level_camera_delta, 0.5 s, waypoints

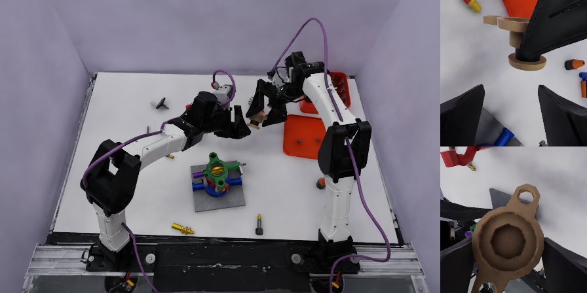R 125 794 581, -66 74 9, 75 66 2, 68. L 70 806 544, 74 47 48, 67 -54 -51, 59. Camera 965, 0 86 51, 100 0 0

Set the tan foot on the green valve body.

R504509496491503500459 L519490502502503495499
